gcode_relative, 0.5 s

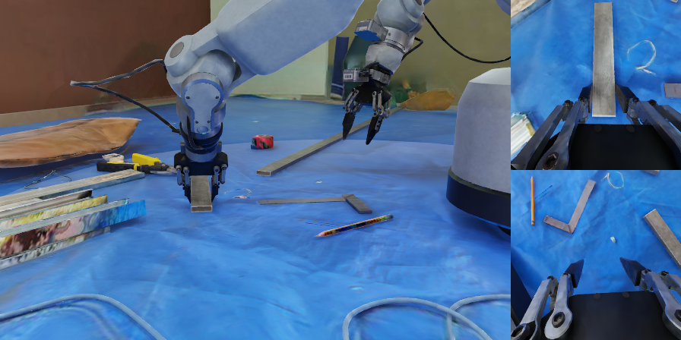R 252 -20 101, 19 33 -93, 87 -50 0, 70. L 466 277 13, 34 -46 -82, -81 -58 0, 38. Camera -7 979 266, 44 -87 -23, -89 -45 0

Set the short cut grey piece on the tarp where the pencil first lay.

T1 G91 G1 X0.0 Y0.0 Z0.0 A0.0 B0.0 C0.0 S69.6
T2 G91 G1 X-0.6 Y-1.8 Z23.4 A0.0 B0.0 C0.0 S0.0
